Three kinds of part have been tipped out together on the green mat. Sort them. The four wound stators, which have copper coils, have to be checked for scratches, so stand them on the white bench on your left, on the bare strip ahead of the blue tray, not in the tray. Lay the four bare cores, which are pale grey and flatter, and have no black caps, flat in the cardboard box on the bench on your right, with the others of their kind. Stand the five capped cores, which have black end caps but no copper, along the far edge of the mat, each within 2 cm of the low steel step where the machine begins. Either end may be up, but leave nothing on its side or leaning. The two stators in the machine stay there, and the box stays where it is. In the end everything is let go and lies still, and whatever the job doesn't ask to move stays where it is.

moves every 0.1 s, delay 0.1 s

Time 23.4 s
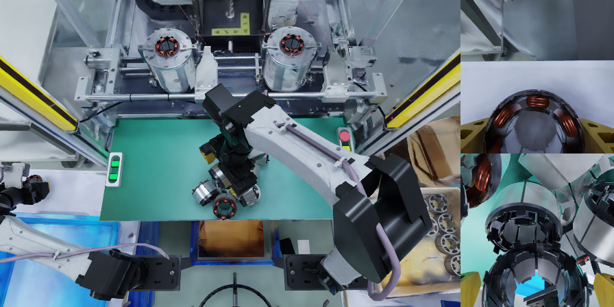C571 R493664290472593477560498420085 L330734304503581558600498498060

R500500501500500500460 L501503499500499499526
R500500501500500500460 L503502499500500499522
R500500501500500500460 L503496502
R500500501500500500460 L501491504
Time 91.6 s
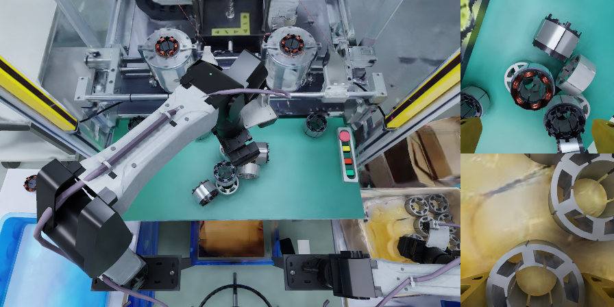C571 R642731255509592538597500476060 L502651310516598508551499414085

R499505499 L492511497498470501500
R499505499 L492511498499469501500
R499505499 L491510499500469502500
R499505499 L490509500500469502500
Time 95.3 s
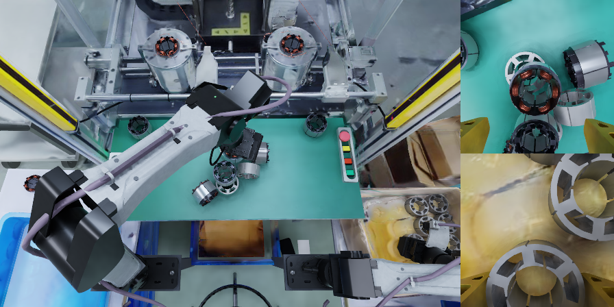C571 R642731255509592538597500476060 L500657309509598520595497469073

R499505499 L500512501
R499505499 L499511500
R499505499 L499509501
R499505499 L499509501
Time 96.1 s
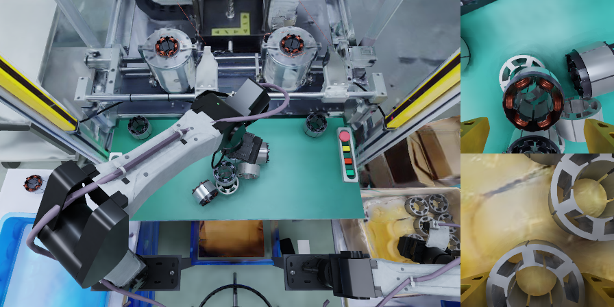C571 R642731255509592538597500476060 L501663310509598520595497469073

R499505499
R499505499
R499505499
R499505499
R499505499
R499505499
R499505499
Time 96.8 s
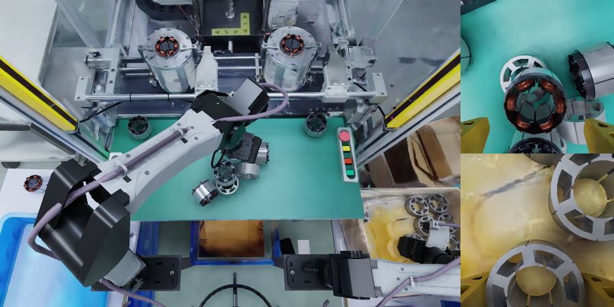C571 R642731255509592538597500476060 L500663310509598519595497469073

R499505499
R499505499
R499505499 L500508501
R499505499 L500514503
R499505499 L499514501
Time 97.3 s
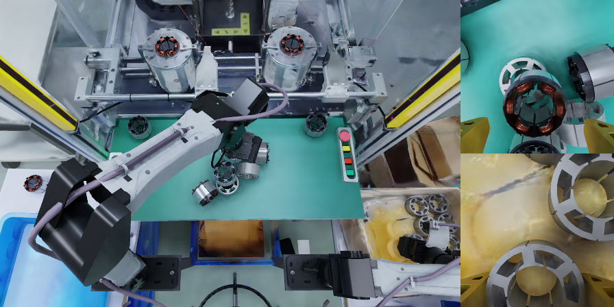C571 R642731255509592538597500476060 L501665311510597520595497468073

R499505499 L499514500
R499505499 L500512501
R499505499 L500512501
R499505499 L499510499
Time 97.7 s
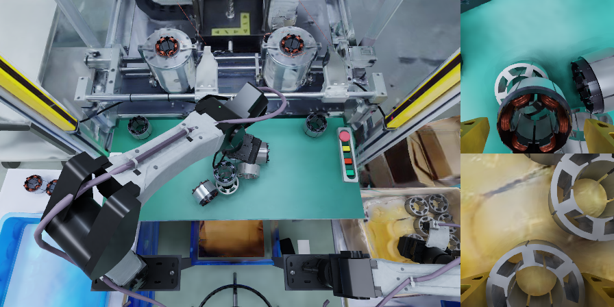C571 R642731255509592538597500476060 L501669311510598520595497468073

R499505499 L500508499
R499505499 L500508500
R499505499 L500509500
R499505499 L500510500
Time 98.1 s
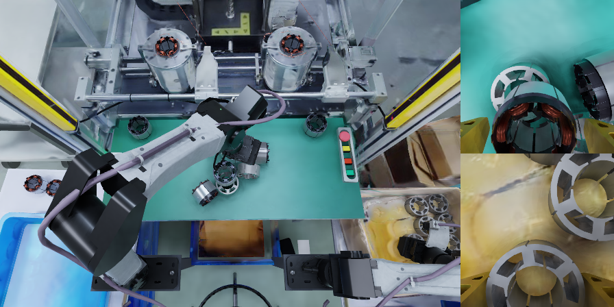C571 R642731255509592538597500476060 L501672312510598519595497468073

R499505499 L499507500
R499505499 L499504499
R499505499
R499505499
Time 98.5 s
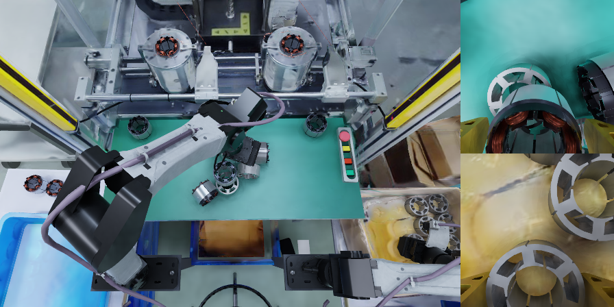C571 R642731255509592538597500476060 L501674312509598519595497468073

R499505499
R499505499
R499505499
R499505499
R499505499
R499505499
R499505499498500500527 L500499500501500500460
R499505499498500500527 L501499500501500500460
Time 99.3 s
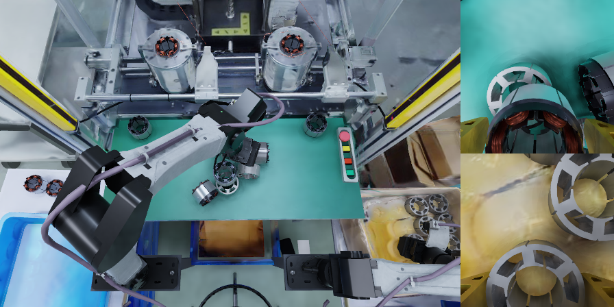C571 R642731255509592538597500476063 L501674312509598519595497468059

R499505499498500500522 L500499500500500500460
R497502499 L501499500500500500460
R498501499 L501499500500500500460
R498500499
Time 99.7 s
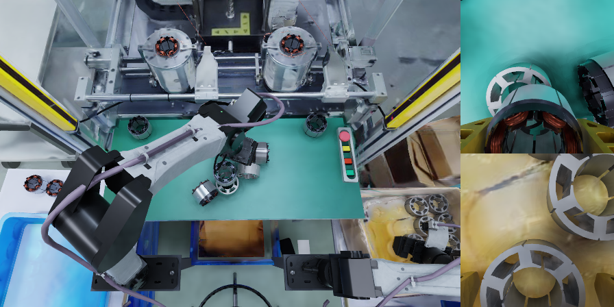C571 R642733255509592537597500476086 L501674312509598519595497468059

R500494498 L503485502502500499490
R502488497499500499500 L505472503504500497490
R504481496500500498500 L504457504504499497490
R506475496500500496500 L503443506505498496490
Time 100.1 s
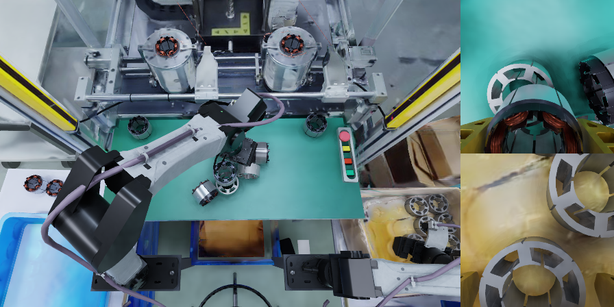C571 R642733254509593536597500476086 L499674310507598517595498468059

R508473496500500495500 L507440512508498493490
R506472495500500496500 L505435519511495492490
R502473494 L499434524510492493490
R501473493 L494436526509490493490
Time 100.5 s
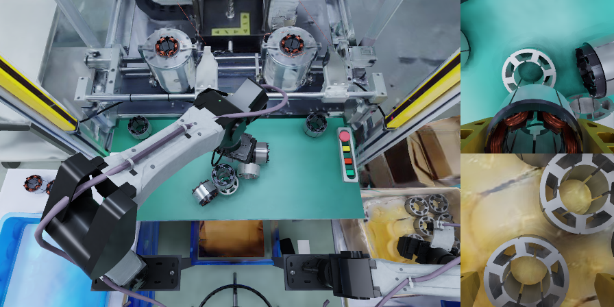C571 R643727254510593536597498476086 L498662310505599514595499470059

R501473494 L489436527510487494490
R500472495 L484438525509486495490
R499473496 L482442522509486496490
R497472499 L476446519510484496490
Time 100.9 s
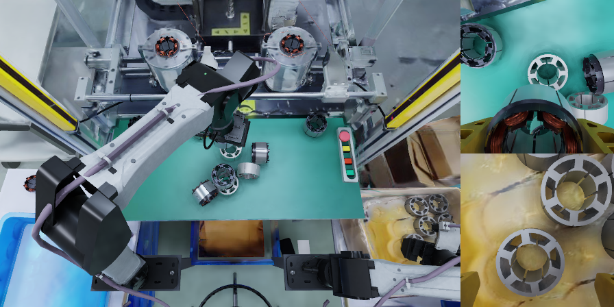C571 R642721253510593536597498476086 L493650315504599515598498482059

R495471501 L470451515510483497490
R491470504 L462457507510482497490
R488469507501501498500 L459460503511482497490
R484469510 L457467495511482497490
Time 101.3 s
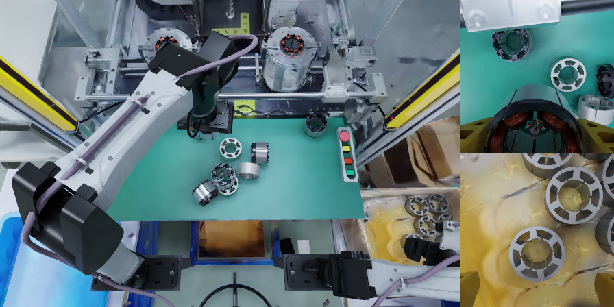C571 R641715253512593536597497476086 L484645317503599516600498496059

R481469514501502500500 L456479488508483499490
R479470517 L457489485506484500490
R479471517501503501500 L458493487506485500490
R478473515501503501500 L459494487507486500490
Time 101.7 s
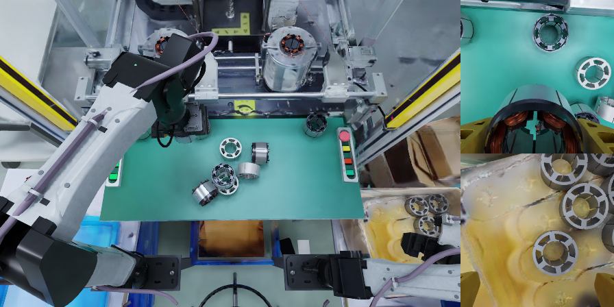C571 R634707257511593536597498475086 L469643311500598518599497513059

R478473515501503502500 L459494487507486500490
R478474515501503501500 L460495486507487500490
R480474516501503500500 L460497487506487501490
R480474515501503500500 L461499487506487501490
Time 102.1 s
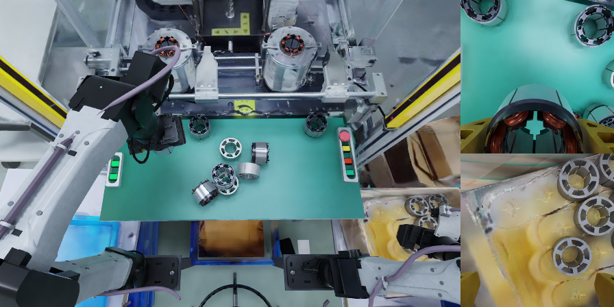C571 R628699261511593536597499474086 L456646305498598518596497527059

R480475515501503500500 L461501488506488501490
R480476514501504500500 L461502488506489501490
R480477514501504500500 L461502488505490501490
R479478513501504500500 L463503489505491501490
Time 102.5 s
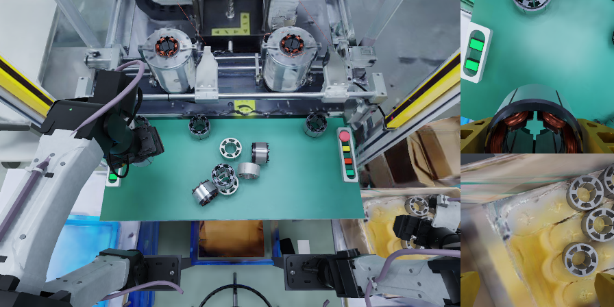C571 R622692266512592537596498473086 L444651300495598518591497541059

R479478513501503500500 L464505489505491501490
R479479513501503501500 L465506490505492501490
R480480513501503501500 L465507489504492501490
R480481512501503500500 L465508491504492501490
